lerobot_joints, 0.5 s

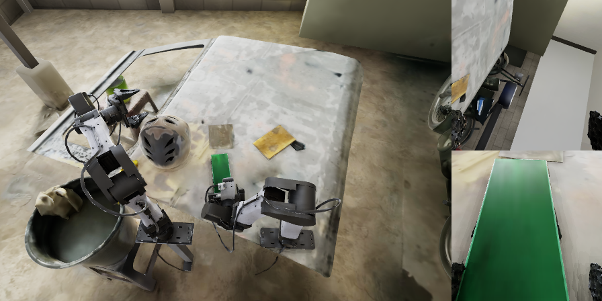R joints 81 96 26 9 56 56, 183 10 27, 87 13 -48, 16 -99 2, 93. L joints 39 95 79 -33 79 -58, 386 330 295, 71 -69 -15, 30 11 95, 93. Camera -192 -3 935, 52 2 -85, 5 -100 1
{"right_j1.pos": 81.0, "right_j2.pos": 96.2, "right_j3.pos": 25.6, "right_j4.pos": 9.3, "right_j5.pos": 56.0, "right_j6.pos": 55.5, "right_grip.pos": 99, "left_j1.pos": 39.1, "left_j2.pos": 94.9, "left_j3.pos": 79.0, "left_j4.pos": -33.0, "left_j5.pos": 79.0, "left_j6.pos": -58.1, "left_grip.pos": 99}

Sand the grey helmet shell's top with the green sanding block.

{"right_j1.pos": 85.1, "right_j2.pos": 81.2, "right_j3.pos": 33.9, "right_j4.pos": -17.5, "right_j5.pos": 57.8, "right_j6.pos": 60.7, "right_grip.pos": 100, "left_j1.pos": 39.1, "left_j2.pos": 94.9, "left_j3.pos": 79.0, "left_j4.pos": -33.0, "left_j5.pos": 79.0, "left_j6.pos": -58.1, "left_grip.pos": 100}
